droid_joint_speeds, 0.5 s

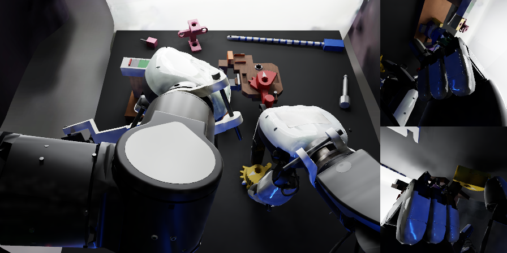R joints -39 -73 36 75 71 -115, 340 -52 29, 11 69 -71, -99 16 1, 32, tips 40 100 68, 43 43 73, 23 74 4, 38 72 -9, 49 71 -26. L joints 20 -74 33 86 77 -17, 353 60 105, -3 -25 -97, 99 -15 0, 42, tips 33 -106 76, 34 -38 78, 17 -76 7, 31 -76 -4, 42 -80 -24. Camera 138 46 463, 56 0 -83, -4 -100 -3

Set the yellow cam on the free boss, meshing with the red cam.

[0.11, 0.06, -0.07, 0.08, -0.01, -0.08, 1.00, 0.000, 0.000, 0.000, 0.000, 0.000, 0.000, 0.000, 0.000, 0.000, 0.000, 0.000, 0.000, 0.000, 0.000, 0.000, 0.00, 0.00, 0.00, 0.00, 0.00, 0.00, 0.48, 0.000, 0.000, 0.000, 0.000, 0.000, 0.000, 0.000, 0.000, 0.000, 0.000, 0.000, 0.000, 0.000, 0.000, 0.000]
